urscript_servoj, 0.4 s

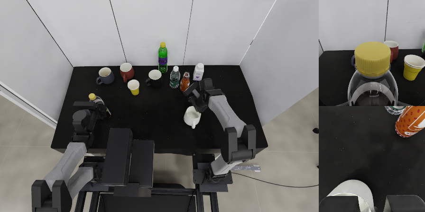R joints 8 95 71 -44 -12 -35, 346 -248 72, 34 25 -91, 70 -71 6, 7. L joints -1 57 23 21 0 0, 342 300 135, 98 -1 -21, -1 -100 0, 58. Camera -95 -45 934, 48 2 -88, 1 -100 -2
servoj([0.1365, 1.6617, 1.2479, -0.7755, -0.2046, -0.6165]) # right
rq_move(229) # right
servoj([-0.0095, 0.9897, 0.4099, 0.3646, 0.0037, 0.0019]) # left
rq_move(54) # left

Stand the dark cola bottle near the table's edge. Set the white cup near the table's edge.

servoj([0.1401, 1.6430, 1.2271, -0.7316, -0.1998, -0.6156]) # right
rq_move(255) # right
servoj([-0.0126, 0.9986, 0.3973, 0.3949, 0.0029, 0.0010]) # left
rq_move(196) # left
